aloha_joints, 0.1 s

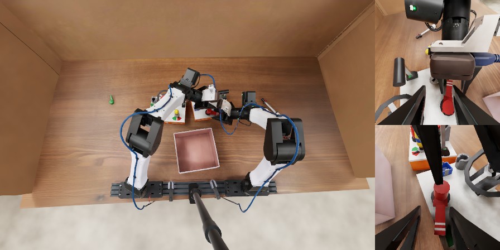R joints -1 110 55 -14 -54 -64, 362 -121 63, 23 80 -56, 96 -28 -1, 44. L joints -29 127 97 -30 49 59, 389 -105 133, -7 -83 -55, -99 15 -9, 39. Camera 31 33 899, 31 -1 -95, -2 -100 0
[-0.502, 2.210, 1.688, -0.527, 0.861, 1.033, 0.41, -0.015, 1.927, 0.952, -0.237, -0.934, -1.125, 0.46]

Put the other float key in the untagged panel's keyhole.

[-0.494, 2.210, 1.675, -0.606, 0.793, 1.038, 0.42, -0.078, 1.871, 0.972, -0.331, -0.923, -1.169, 0.46]
